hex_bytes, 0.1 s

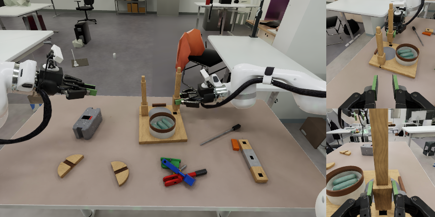R 76 464 679, -99 15 -9, -9 0 100, 33. L -245 343 548, 79 43 43, 47 0 -88, 31. Camera 563, 2 61 79, 100 -3 0

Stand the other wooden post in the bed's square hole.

7FF7FB7FF800800800FFD8008008008008008009D2
